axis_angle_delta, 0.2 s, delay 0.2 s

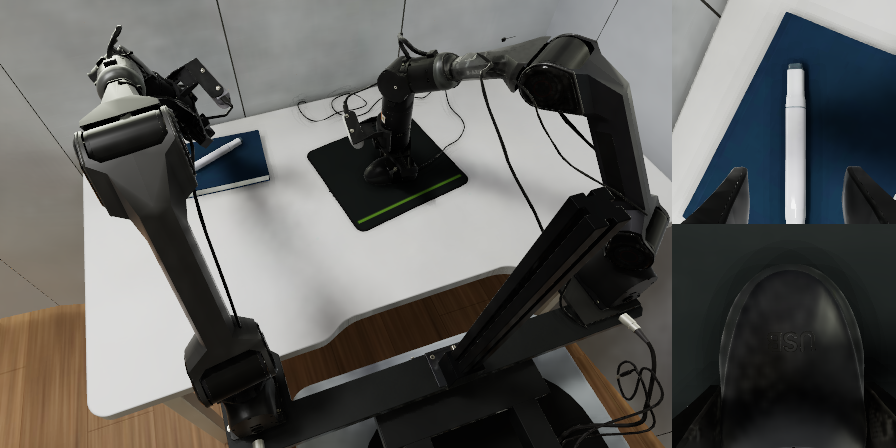R 360 -71 27, -2 -2 -100, 99 -11 -2, 59. L 492 284 138, 37 -33 -87, -89 -40 -22, 41. Camera -196 231 714, 54 -17 -82, -32 -95 -1

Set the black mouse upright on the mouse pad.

right position: 0.0 0.0 -0.1; gripper: 8.8
left position: 0.0 0.0 0.0; gripper: 4.2
